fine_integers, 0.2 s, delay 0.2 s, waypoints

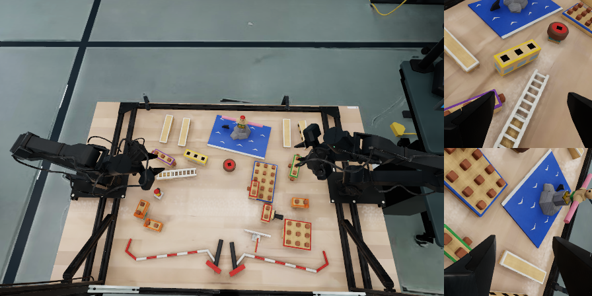R 81 -248 179, 30 63 -71, 67 39 63, 44. L 41 256 146, 34 -71 -62, -82 -54 17, 59. Camera -307 13 1034, 42 1 -91, 2 -100 0
8102,-24760,17870,-12668,-26118,-11920,4396,4093,25556,14646,21743,-10640,9268,5929

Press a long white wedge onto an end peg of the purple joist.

10271,-25149,17209,-11283,-28696,-10560,4370,4489,26057,14083,22968,-10129,8846,5916
